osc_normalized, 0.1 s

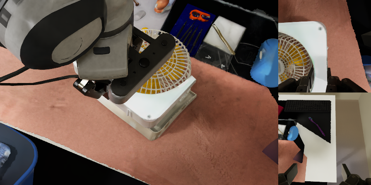R 348 -368 401, 47 -2 -88, -3 -100 0, 88. L 381 148 89, 8 -2 -100, -92 37 -8, 28. Camera -3 0 737, 51 13 -85, 33 -94 5

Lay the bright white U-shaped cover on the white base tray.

[0.000, 0.000, 0.000, 0.000, 0.000, 0.000, -1.00, 0.005, -0.002, -0.030, 0.000, 0.000, 0.000, 1.00]
